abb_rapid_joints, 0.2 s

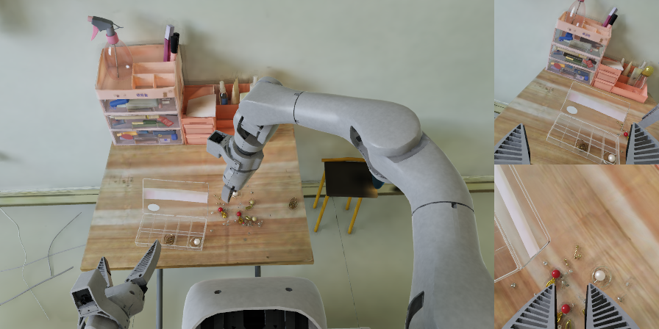R joints 46 -11 -109 -68 98 -61 2, 578 41 72, 17 19 -97, 83 -56 3, 34. L joints 125 -17 -8 -165 -17 25 -12, 345 257 172, 93 0 -35, 11 -94 31, 119. Camera -123 5 995, 66 -1 -75, -3 -100 -1
T_ROB_R: MoveAbsJ [46.1,-11.5,-109.1,-68.5,98.4,-60.7,2.2], vmax, fine, tool0;
T_ROB_R: g_MoveTo 34.3;
T_ROB_L: MoveAbsJ [124.5,-16.6,-8.5,-164.9,-17.0,24.6,-12.2], vmax, fine, tool0;
T_ROB_L: g_MoveTo 118.9;

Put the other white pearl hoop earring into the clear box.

T_ROB_R: MoveAbsJ [45.6,-10.7,-111.3,-61.8,92.9,-58.4,10.0], vmax, fine, tool0;
T_ROB_L: g_MoveTo 118.7;
